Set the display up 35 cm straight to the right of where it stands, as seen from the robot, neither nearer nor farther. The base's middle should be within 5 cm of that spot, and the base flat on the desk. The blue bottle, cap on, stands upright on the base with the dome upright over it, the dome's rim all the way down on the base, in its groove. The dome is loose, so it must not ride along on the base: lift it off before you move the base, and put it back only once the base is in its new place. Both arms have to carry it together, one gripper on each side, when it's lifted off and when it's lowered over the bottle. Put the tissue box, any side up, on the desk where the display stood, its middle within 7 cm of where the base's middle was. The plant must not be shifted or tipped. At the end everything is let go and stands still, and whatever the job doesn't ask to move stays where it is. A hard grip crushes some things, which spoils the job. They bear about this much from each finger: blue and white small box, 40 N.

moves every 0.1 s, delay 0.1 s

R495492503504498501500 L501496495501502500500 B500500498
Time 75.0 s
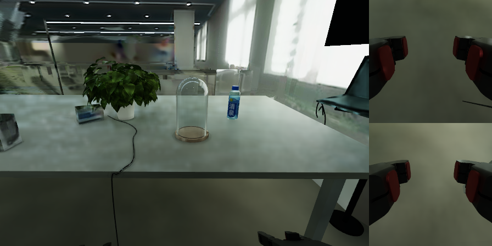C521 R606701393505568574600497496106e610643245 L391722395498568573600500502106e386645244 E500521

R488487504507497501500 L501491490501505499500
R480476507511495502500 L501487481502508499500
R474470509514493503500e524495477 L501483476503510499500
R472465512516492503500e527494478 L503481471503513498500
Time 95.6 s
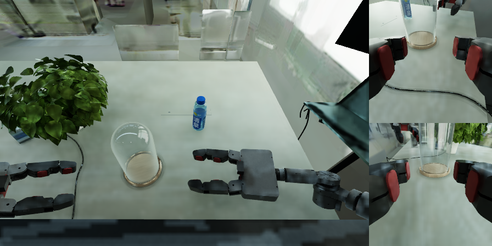C549 R508662328403519517518499598106e646616253 L397654311587541528531500405106e319566229 E500549

B518490500
B518489500
B518489500
B518489500
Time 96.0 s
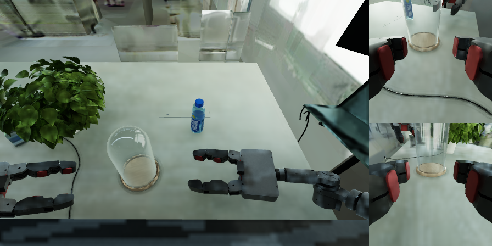C549 R508662328403519517518499598106e646616253 L397654311587541528531500405106e319566229 E500549

B518490500
B518490500
B518490500
B513492500
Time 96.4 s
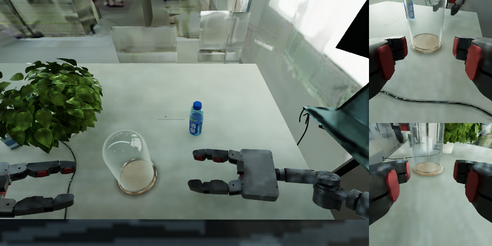C549 R508662328403519517518499598106e646616253 L397654311587541528531500405106e319566229 E500549

B509494500
B505496500
hold
hold
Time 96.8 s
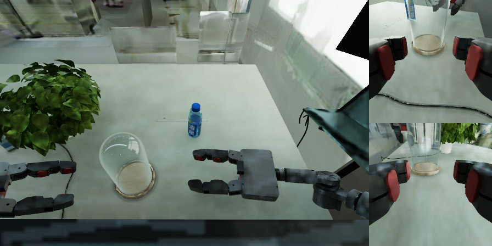C549 R508662328403519517518499598106e646615253 L397654311587541528531500405106e319566229 E500549

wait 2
R491498502500499499500 L505501504500501500500
R482497503500496497500 L509501508500502501500
R469495503500493494500 L515502513500504501500
R460491507500491492500 L519502517500505501500
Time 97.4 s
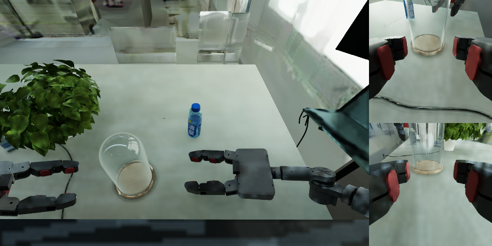C549 R503663328404523513514500599106e644614259 L400655313587541526529500404106e319566232 E500549

R454490507500490491500 L524503521500505501500
R451490508500489491500 L526504523500506501500
R453491508501490491500 L524503521500506500500
R456491507501490492500 L521502519500505500500
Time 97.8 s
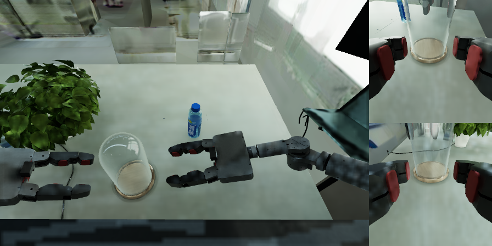C549 R484659331406535500500500600106e633607281 L410656321589542519521500402106e320567245 E500549

R467493504500492494500 L516502513500503501500
R476494502500494496500 L512501510500502501500
R488497501500497498500 L505501506
R496499500 L502500501
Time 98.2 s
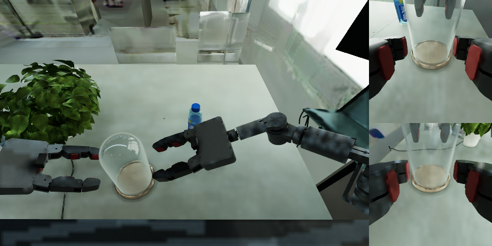C549 R472656334410542491490500599106e619599295 L416657326589543515516501401106e322567254 E500549

hold
hold
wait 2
R491501498 L509502498
R481502496 L519503496500500499500
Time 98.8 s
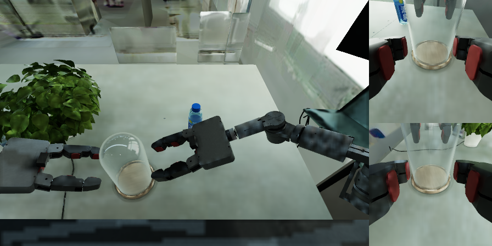C549 R471656334410542491490500599106e617599296 L417657327589543515517501401106e322567255 E500549

R477502495 L522502498
R477501496 L521502501
R485500499 L514501502
R492500499 L507500501
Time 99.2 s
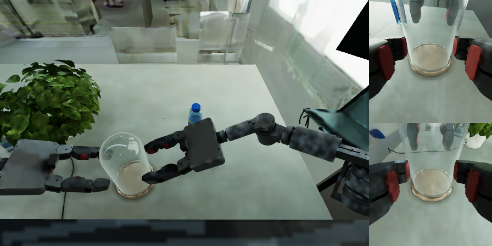C549 R462657332410542490489500599106e612599296 L425658326589542515517501401106e322567255 E500549

R495500499 L504500500
R496500499e496506497 L504500500
R496499499e496506497 L504500501
R496500499 L504500501
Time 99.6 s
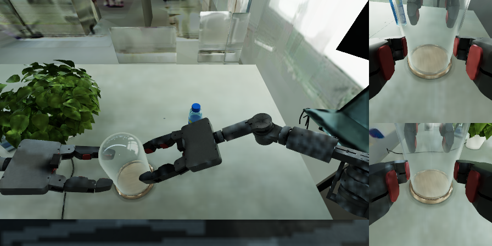C549 R461657332410542491490500599106e610600296 L427658327589543516517501401106e322567256 E500549

R496500499 L504499500
R496499498 L505499500
R497497499 L504497500
R498494499 L502493500
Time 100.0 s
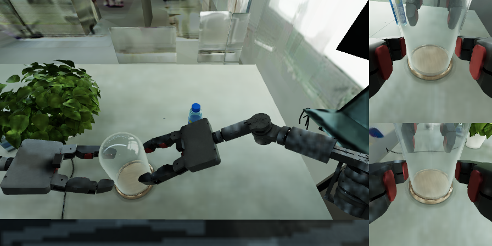C549 R460658332410543491490500599106e609601296 L428659327589543516517501401106e322567256 E500549

R498492499 L501491499
R498490499 L501490499
R498490499 L502489500
R498489500e500501499 L502488500
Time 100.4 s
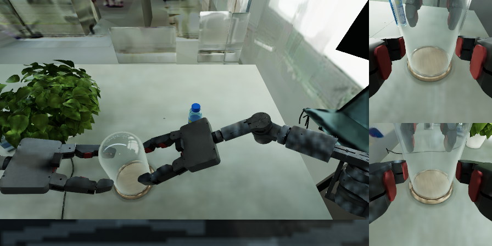C549 R459657332410544491490500599106e610600297 L428656327589543516517501401106e322567254 E500549

R498489499e500502499 L502489500
R498490499 L503490500
R498492499 L503491499
R498492498 L502491499
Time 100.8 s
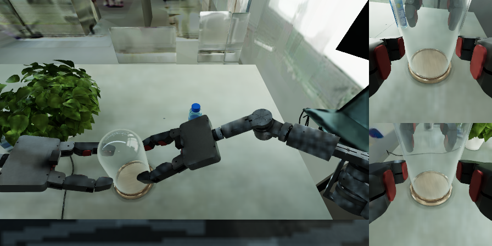C549 R459653332410544491490500600106e610600297 L428653327589544516518500402106e321566252 E500549

R498494498 L501494500
R498497499 L502496500
R498498499 L502497499
R499498499 L501498499
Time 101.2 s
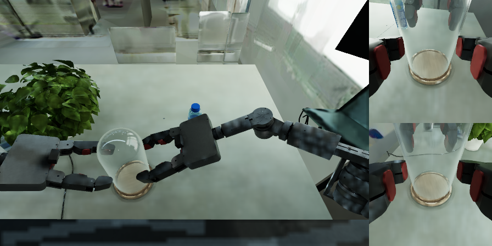C549 R459652332410544491490500600106e610599297 L428652327589544516518500402106e321566251 E500549

R499498499 L502498499
R499498498 L502497499
R498498498 L501497499
R498498499 L501498499
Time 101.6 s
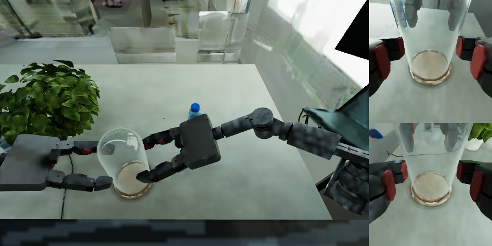C549 R459652332410544491490500600106e610599297 L428652327589543516518500402106e321566252 E500549

R499497499 L501498500
R499497499 L502497500
R499498499 L502497499
R499498499 L501498499
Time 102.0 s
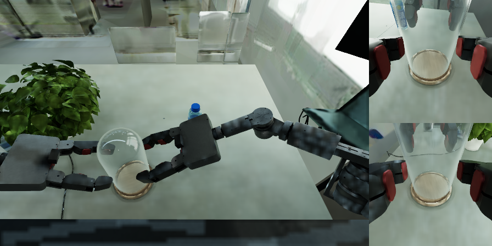C549 R459652332410544491490501600106e611599297 L428652327589543516518501402106e321566251 E500549

R498498499 L502498499
R498498491 L502497492
R498498483 L501497484
R498498474 L500498475
R498498469 L500499469
R499499463 L500498463
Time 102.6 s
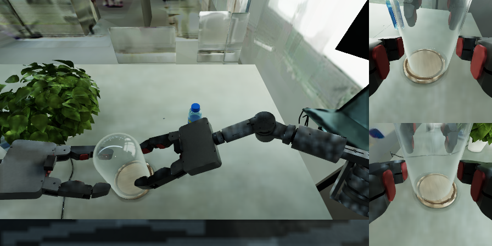C549 R459651324410544491490500599106e615600296 L428652319589543516517501402106e320566244 E500549

R498499460 L499498459
R498499459 L499498458
R498499459e513505492 L499498459
R498499459e512503493 L500498458
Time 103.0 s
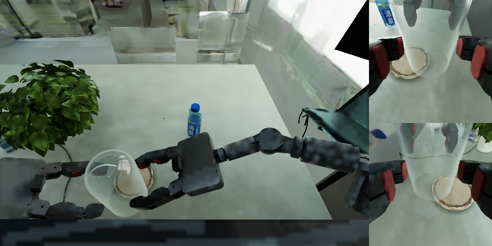C549 R458651308410544491490500599106e621600293 L427652303589543516517501402106e319565228 E500549

R498499458 L500498458
R498498460501501500500 L499498459
R498498461 L500498459
R499504469e502499500 L500503468e508500474
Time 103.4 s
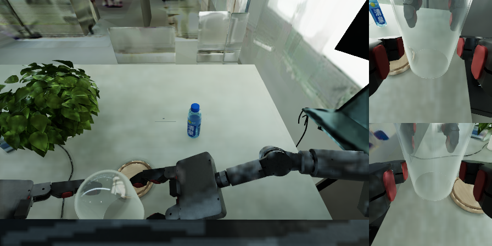C549 R457652289410544491491502600106e624600292 L427652286589543516517501401106e322563213 E500549

R499509478e500510493 L500509477e505504484
R499512490 L500512489
R499514497 L501512496
R499513500 L501512500
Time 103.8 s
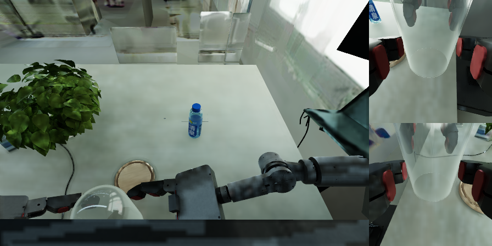C549 R457656283410544492491500600106e625601291 L427656278589543516517500402106e323564207 E500549

R499512500 L501512500
R499506500 L501506500
Re501505495
R505500500e506504493 L495500499
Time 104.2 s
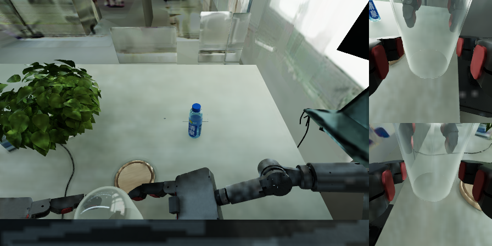C549 R456659283410543492491499600106e625605288 L427659278589543516518500402106e323565210 E500549

R510500500 L490500498
R520499502 L481499496
R527500504 L474499495
R527501504 L475498496
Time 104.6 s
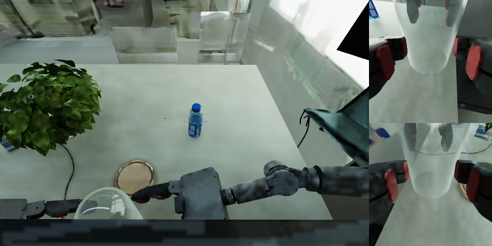C549 R462658283410543492490499600106e629606285 L422660276589543515516500401106e323565210 E500549

R524500502 L478498496
R513500501 L489498497
R504501501 L498499499
R500500500
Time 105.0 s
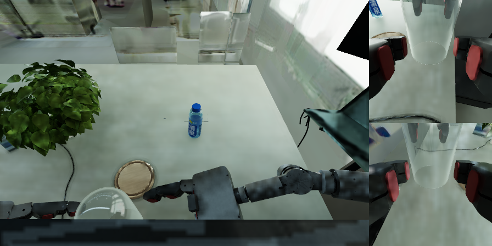C549 R470659284410543492491499600106e637606279 L414660276589543515517500401106e323565209 E500549

hold
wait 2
R507499508500502501500 L497500503
R515499517500504501500 L495501506
R526500529500507502500 L492502510
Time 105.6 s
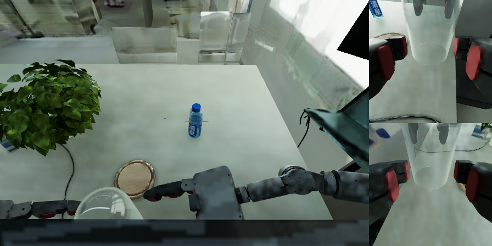C549 R471658286409542493492499600106e639607276 L414659277589543515517500401106e323565210 E500549

R533500537501509502500 L490502513
R538502541500511502500 L489504518
R539501542500511502500 L490505522500501501500
R539502542500511502500 L493506526500500502500
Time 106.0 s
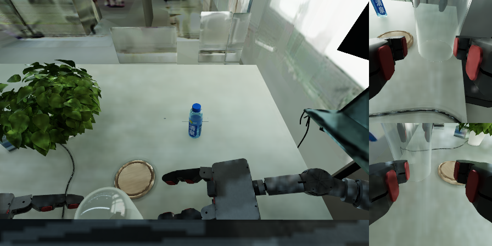C549 R485658301408539506506497600106e648608264 L410661283589543515517500401106e321567216 E500549

R539500542500511502500 L497507528500499502500
R539501542500510502500 L499508529500499503500
R539501542500510502500 L500508529500499504500
R538500541500511503500 L501508529499499504500
